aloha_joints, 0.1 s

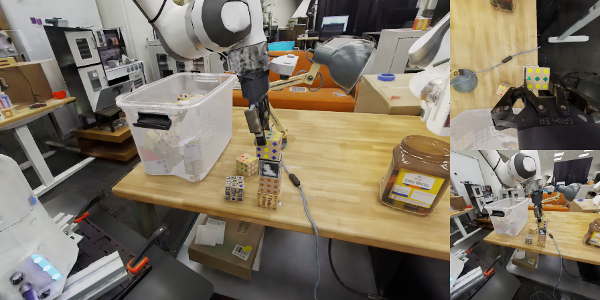R joints -35 6 10 -136 -20 147 -115, 474 -243 224, 4 -21 -98, -96 -26 2, 57. Camera -1 -468 486, 70 52 -49, 57 -82 -5
[-0.603, 0.099, 0.172, -2.377, -0.343, 2.570, -2.008, 0.65]

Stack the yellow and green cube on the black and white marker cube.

[-0.602, 0.134, 0.164, -2.369, -0.383, 2.619, -1.974, 0.19]
